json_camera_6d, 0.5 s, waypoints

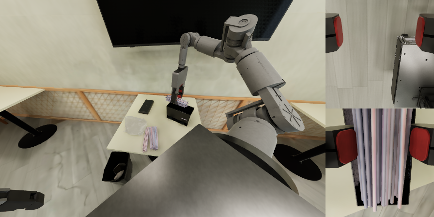R 127 -65 830, 0 74 67, 54 -56 63, 39. L -565 418 349, 3 74 67, 79 -44 44, 106. Base. Head -38 42. Camera 717, 0 -75 -67
{"right": {"position": [0.127, -0.065, 0.830], "rotation": [-0.839, -0.365, 0.403, 0.544, -0.559, 0.626], "gripper": 0.039}, "left": {"position": [-0.565, 0.418, 0.349], "rotation": [-0.618, -0.515, 0.594, 0.785, -0.438, 0.438], "gripper": 0.106}, "base": [0.000, 0.000, 0.000], "head": [-0.661, 0.733]}

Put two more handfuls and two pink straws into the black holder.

{"right": {"position": [0.138, -0.071, 0.835], "rotation": [-0.872, -0.332, 0.360, 0.489, -0.582, 0.650], "gripper": 0.028}, "left": {"position": [-0.565, 0.418, 0.349], "rotation": [-0.619, -0.515, 0.594, 0.785, -0.438, 0.438], "gripper": 0.106}, "base": [0.000, 0.000, 0.000], "head": [-0.659, 0.731]}
